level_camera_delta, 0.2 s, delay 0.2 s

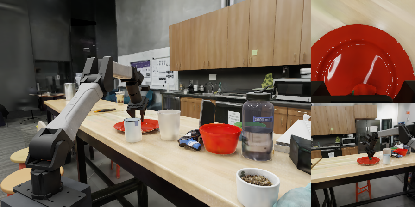R -96 212 997, 16 87 47, 95 -1 -31, 40. Camera 268, 0 13 99, 100 3 0

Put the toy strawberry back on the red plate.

R498522496495500502534
